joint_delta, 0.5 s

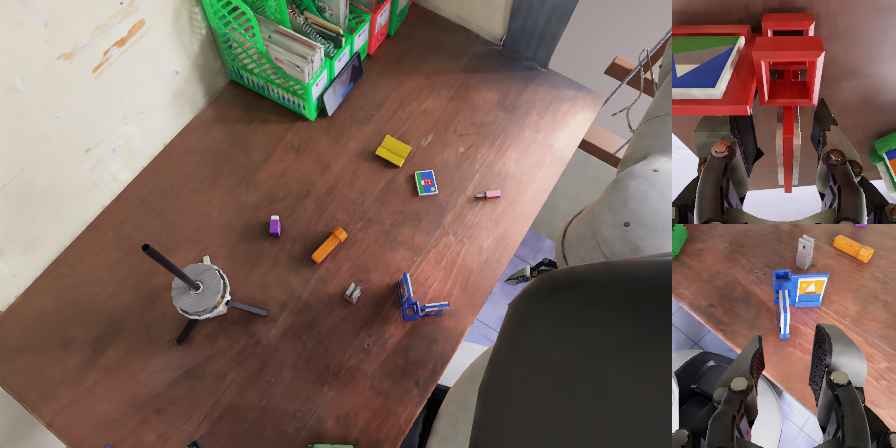R joints 8 15 -122 -114 -41 42 -82, 2 -272 151, 88 36 -32, 39 -92 4, 35. L joints -14 -61 52 -103 -32 27 -29, 322 190 30, 1 0 -100, -46 -89 -1, 37. Camera 229 -14 903, 12 -34 -93, -94 -34 0

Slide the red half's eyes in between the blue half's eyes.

R500500500500500500500501 L499501501500503497502463
